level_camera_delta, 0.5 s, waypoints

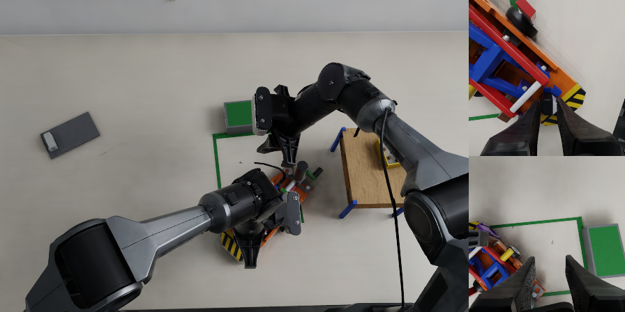R 58 713 352, -51 86 -1, -4 -1 100, 36. L 25 794 182, -5 100 -4, 2 -3 -100, 20. Camera 850, 0 91 41, 100 0 0

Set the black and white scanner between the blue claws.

R501500500499501499499 L500501499500500500515
